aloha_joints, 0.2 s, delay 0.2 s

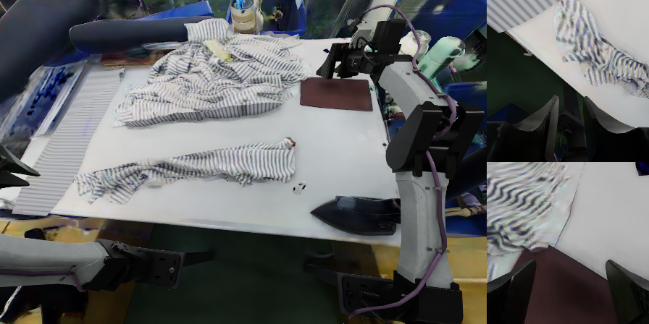R joints 1 162 146 -16 -31 -1, 687 -204 46, 71 53 -47, 46 -85 -26, 80. L joints 60 98 89 -72 7 9, 170 565 167, 19 8 -98, 77 -63 10, 27. Camera 72 2 566, 40 11 -91, 11 -99 -7
[1.052, 1.706, 1.560, -1.254, 0.129, 0.149, 0.32, 0.012, 2.836, 2.548, -0.287, -0.547, -0.020, 0.92]

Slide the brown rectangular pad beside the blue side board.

[1.051, 1.706, 1.560, -1.254, 0.129, 0.149, 0.33, 0.020, 2.876, 2.554, -0.255, -0.516, -0.020, 0.92]
